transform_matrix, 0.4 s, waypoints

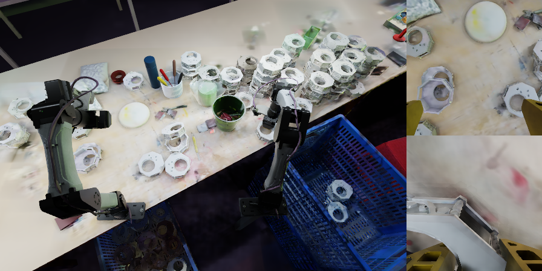R 415 -402 39, -1 0 -100, 88 -47 -1, 38. L 272 361 316, 49 3 -87, 2 -100 -2, 94. Camera -183 -30 979, 50 -2 -87, -4 -100 1
right matrix: 0.466 0.885 -0.011 0.415 0.885 -0.465 0.005 -0.402 -0.001 -0.012 -1.000 0.039; gripper: 0.038
left matrix: 0.872 0.015 0.489 0.272 0.002 -1.000 0.027 0.361 0.489 -0.023 -0.872 0.316; gripper: 0.094

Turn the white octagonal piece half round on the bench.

right matrix: 0.781 0.624 -0.009 0.410 0.624 -0.781 0.008 -0.417 -0.002 -0.012 -1.000 0.037; gripper: 0.034
